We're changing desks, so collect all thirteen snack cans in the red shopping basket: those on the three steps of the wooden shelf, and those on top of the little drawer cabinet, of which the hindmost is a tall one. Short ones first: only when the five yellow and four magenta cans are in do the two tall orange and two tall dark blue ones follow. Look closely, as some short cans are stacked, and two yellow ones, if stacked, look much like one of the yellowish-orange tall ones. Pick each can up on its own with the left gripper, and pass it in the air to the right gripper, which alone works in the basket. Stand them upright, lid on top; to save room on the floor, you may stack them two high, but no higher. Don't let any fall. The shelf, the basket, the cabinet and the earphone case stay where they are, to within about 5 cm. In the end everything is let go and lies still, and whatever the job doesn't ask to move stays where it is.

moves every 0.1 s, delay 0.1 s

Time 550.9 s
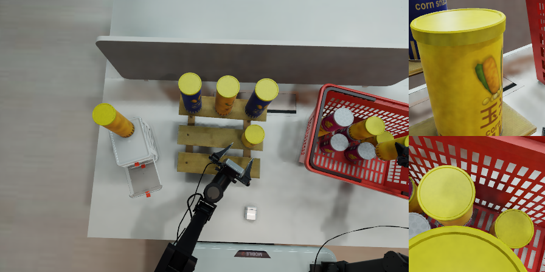C579 R660695281506579561600498493067 L534726279560506580580500440087

R548533533502520500490 L501497503
R537527526503516500490 L500498502
R528522520503512500490 L500498502
R518511512504507499490 L500498502
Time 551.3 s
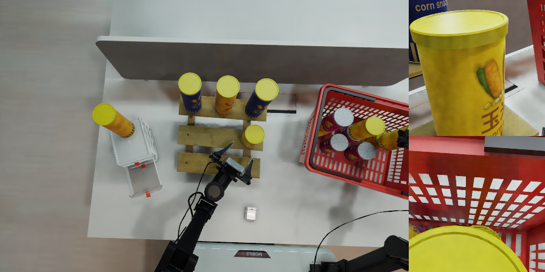C579 R672708290515579559597500475067 L534726279560506580580500440087

R511506506503504498490 L500497501
R507500502502503498490 L500498501
R505493501502502498490
R505491501503502497490
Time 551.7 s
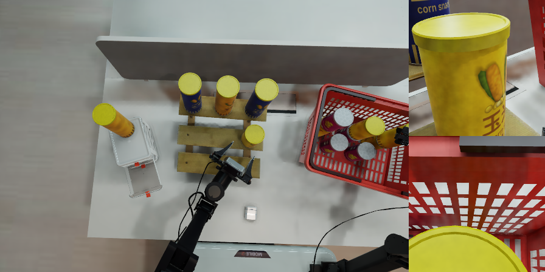C579 R675713292517579559596501471067 L534725280559505580581500441087

R504492500502501497490
R504493500502501497490
R504491500502501497490
R503492500
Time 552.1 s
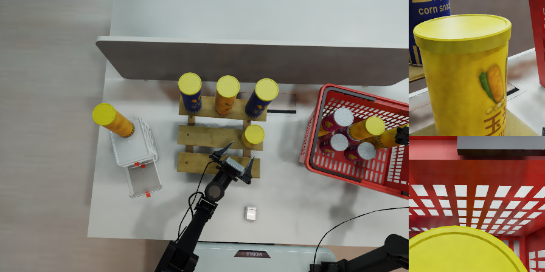C579 R675713292518579559596501471067 L534725280559505581581499441087

R502495500
R501497500
hold
hold
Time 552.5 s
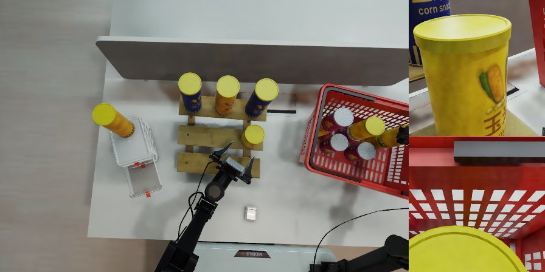C579 R676711292519578560595500470067 L534725280559505581581499441087

hold
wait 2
R500502500 L503501503
R500504500 L505502507
R500508500 L512505516
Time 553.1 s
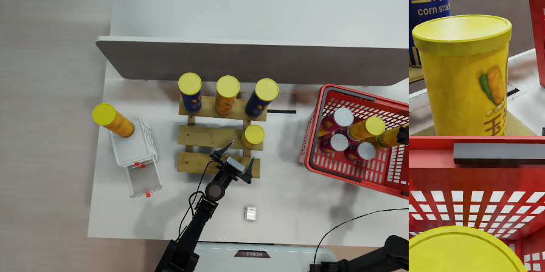C579 R676711292520577560595499470067 L535726281559505580581499441087

R500511500 L518507524
R500509501 L520509526
R500506501 L519509526
R500503500 L514508519
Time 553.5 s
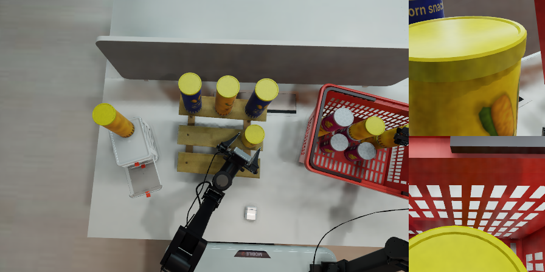C579 R676714292519578560595499470067 L542728290559504581581500441087

L509507512
L504504506
L501503502
L500502500
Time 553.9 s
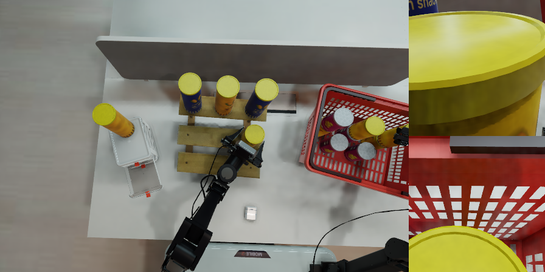C579 R676714292520577560595499470067 L545729294559504581581500441087

L500502500
L500503500
L500503500
hold
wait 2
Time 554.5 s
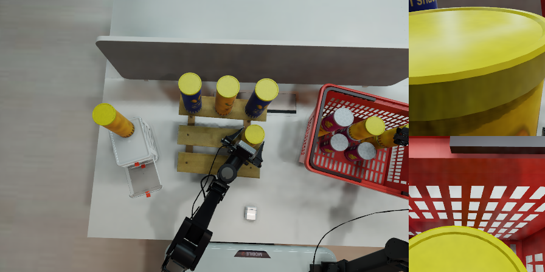C579 R676714292520577560595499470067 L545730294559505581581499441087

hold
R500501500499500501522 L499500500500500500460
R500501500499500501522 L499500500500500500460
R500501500500500501518 L500500500500500500460
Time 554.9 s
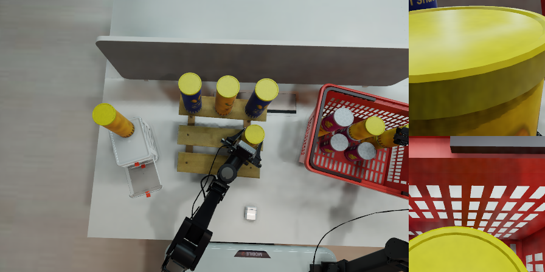C579 R676714292520577561595499470077 L545730294559505581581499441070

R500504500 L500500500500500500460
R500503500 L500500500500500500460
L500500500500500500460
hold
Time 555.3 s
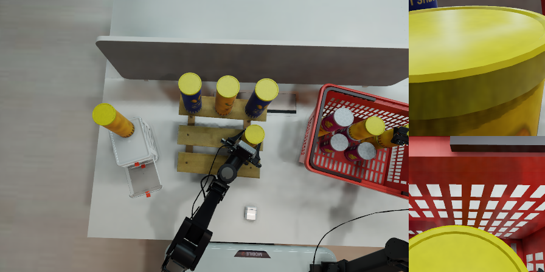C579 R676714292519577560595500470087 L545730294559505581581499441066

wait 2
R499495499 L499497499
R499490497 L499494499
R496485489498499500500 L499490496
R494482482497497500500 L498485493500501500490
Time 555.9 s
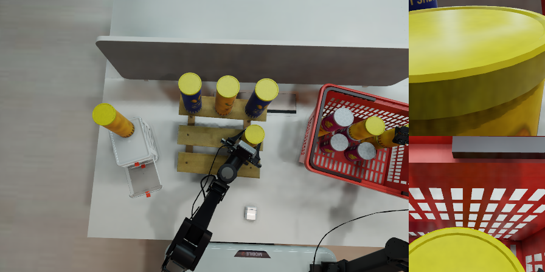C579 R676712292519577561595500470087 L545730294559506580581499441066

R487481469494493499500 L497482484501504500490
R481479460493490499500 L498482477501507499490
R466480452492484498500 L498483467501511499490
R456485448490479499500 L497484460501513500490
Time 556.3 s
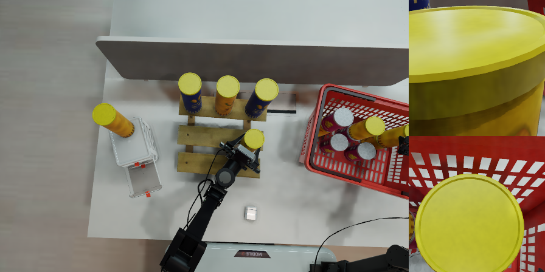C579 R671704281515581557598498479087 L543726288563508577578499437066

R445489451489473498500 L496483452502516499490
R437492455490470498500 L496484447502518499490
R433495458491468498500 L496485443502519499490
R433496459493467498500 L497486442502519499490
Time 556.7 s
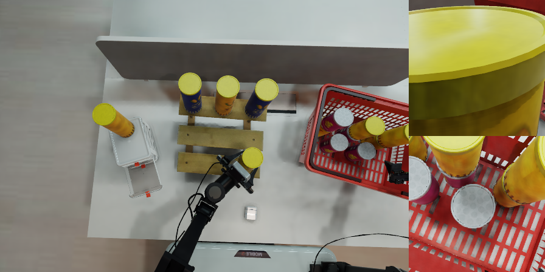C579 R647699262497587549598494517087 L541720267578508562562497422066

R433498461494466498500 L497488441503520500490
R433499462495466499500 L498490441503520500490
R433500463496466500500 L501490442504521499490
R434500463497466501500 L503491442504521499490
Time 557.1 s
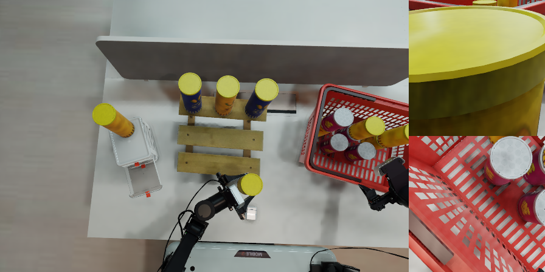C579 R625697251481589541585494552087 L539717247590506544544498410066

R435500463498466502500 L508492448503520500490
R435501464498466502500 L512492454503519501490
R435501464498466503500 L516494466502516501490
R435502465498466504500 L518495474501514501490
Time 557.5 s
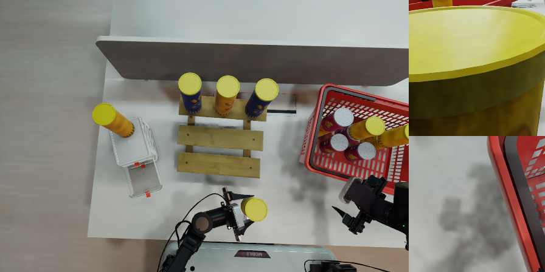C579 R599696238464589528555496584087 L542714229598505522522499402066

R434502467498467505500 L524493484500512502490
R433503469498467505500 L528492490499511502490
R436505474497472505500 L528495494499508502490
R439506479497478504500 L525498496500506501490
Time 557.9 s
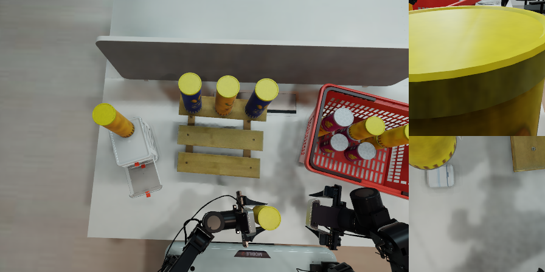C579 R574697227451587508515499599087 L552712223599508507507497400066

R450508486498487503500 L517498499
R458510491498494502500 L511497501
R473509495 L506496501
R483508498 L503495501
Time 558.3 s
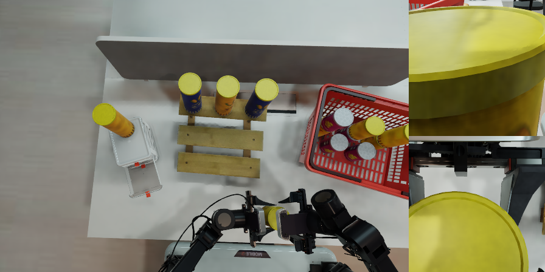C579 R554701222447585498497500600087 L558714223599510503503496400066

R493505499 L501494501
R498503499 L501494500
R501502499 L501495500
R501502498 L501495500
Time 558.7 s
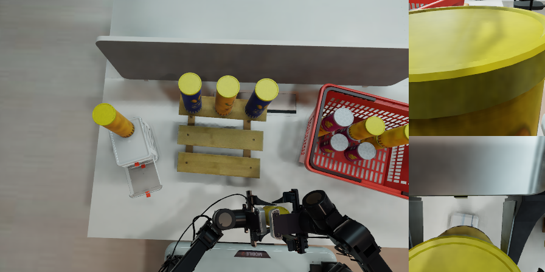C579 R552701223447585498498500600087 L558713223599510503504496400066

R501502498 L501496500
R501502499 L501497500
R501502499
R501502498
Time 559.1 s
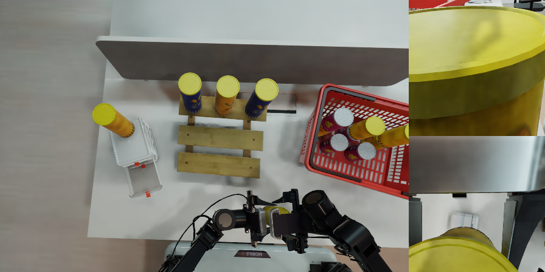C579 R552701223447585498498501600087 L558712223600508503503498400066

hold
hold
hold
hold
R500500500500500500460
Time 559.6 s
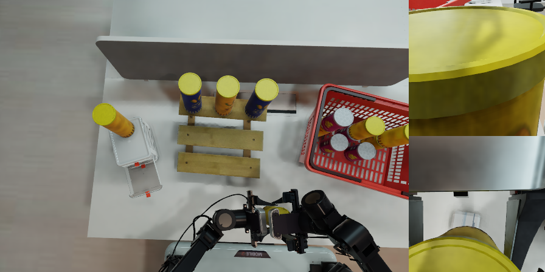C579 R552702222448585498498501600087 L558712223600508503503498400066

R500500500500500500460
R500499500500500500460
R500499500500500500460
R500499500500500500460
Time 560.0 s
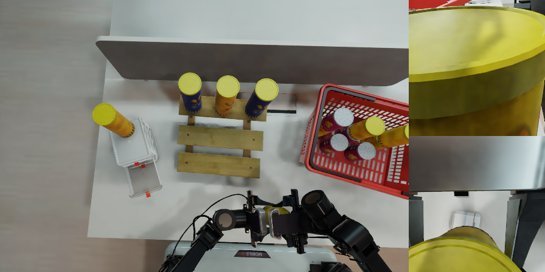C579 R552702222448585498498501600067 L558712223600508503503498400066

R500500500500500500460
hold
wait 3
L499500500500500500522
L499500500500500500522
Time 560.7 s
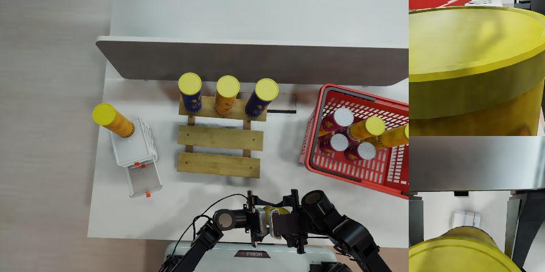C579 R552702222448586498498501600067 L558712223600508503503498400068

L500501500500500500518
hold
hold
hold
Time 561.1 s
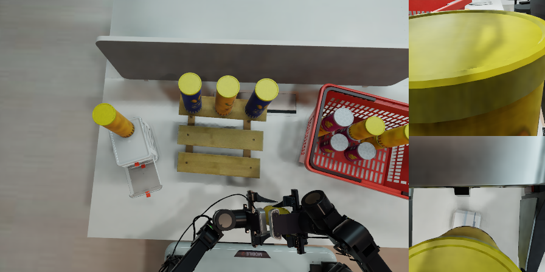C579 R552702222448586498498502600067 L558712223600508503503498400087

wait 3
R504497501 L496501500
R508494501 L491500500
R520488503500504500490 L481499498
R529484503500507500490 L474498498
R541480507501516500490 L467497502499498500500
R548478511501523499490 L463496505499496500500
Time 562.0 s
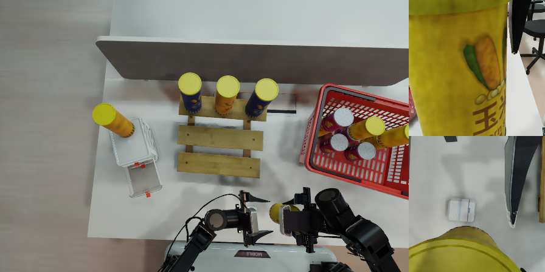C579 R561698225449586502507501600067 L550711224600507505505499400087

R554476520502529499490 L459493515500491500500
R555477526503532499490 L457491523500487500500
R556477532505533500490 L458489535499481500500
R556477536506533501490 L460488542499478501500
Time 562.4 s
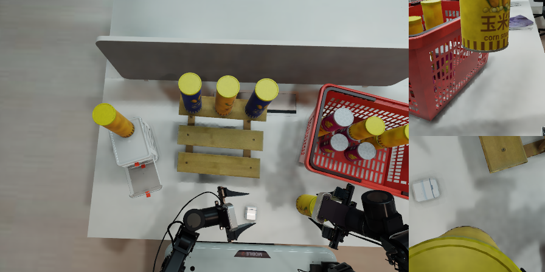C579 R581689233454585525543497590067 L534707232598506520520500402087

R557479539506533502490 L461486548499476501500
R558483541506534502490 L463484551499475500500
R559489544505533502490 L464485553499475500500
R560492546506532502490 L464486554498474500500
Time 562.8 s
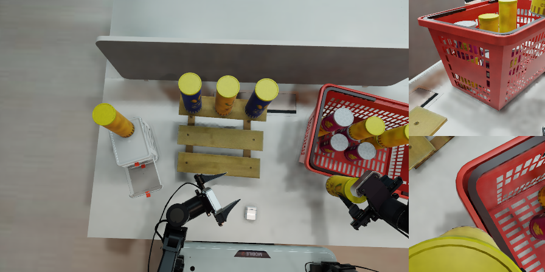C579 R603682248468582548577492563067 L520701250587507549549501413087

R559503544503531501490 L465485554498474500500
R557510540502529501490 L464485554499474499500
R555522535499528501490 L464485555499475499500
R554530533497528501490 L464484555500475499500
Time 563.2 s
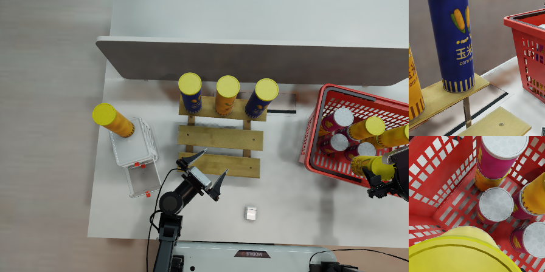C579 R627686264490581558597494525067 L505696274564508576576500436087

R553540529495528502490 L464483554501474499500
R552546527494528502490 L463485554500474498500
R547546526495526502490 L466486551501476498500
R543546526497524502490 L469487547501479498500
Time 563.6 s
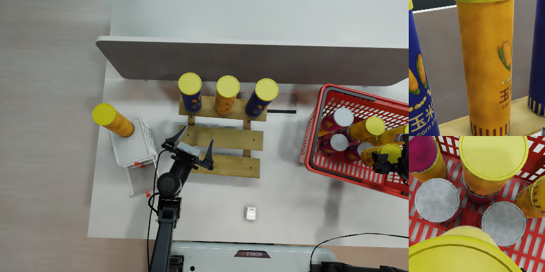C579 R646705274506587550600498492067 L493690295537507592593501462087

R534538522500520502490 L477491538501484498500
R528532519501516501490 L483494531501488499500
R517520513502510500490 L491498521501493499500
R510513508502506499490 L496499514501496499500
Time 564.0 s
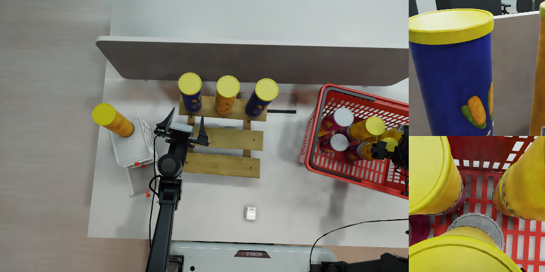C579 R655718280512588546596501474067 L487689306524507597597501476087

R506504504502503498490 L499497507
R505499502502502498490 L499494503
R504496501 L498494500
R503496501 L498494500
